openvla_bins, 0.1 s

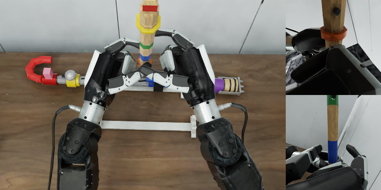R 11 -82 642, -96 -20 -17, 19 -98 6, 56, tips -10 118 183, -8 192 178, -16 124 109, -30 128 112, -51 130 118. L 6 -78 692, 92 -17 -34, -16 -99 5, 21, tips 45 140 167, 43 179 163, 39 129 100, 54 130 101, 76 130 103. Camera 844, 0 -46 -89

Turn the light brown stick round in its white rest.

128 128 128 128 128 128 142 128 128 128 128 128 128 128 128 128 128 128 128 128 128 128 128 128 128 128 128 128 0 128 128 128 128 128 128 128 128 128 128 128 128 128 128 128
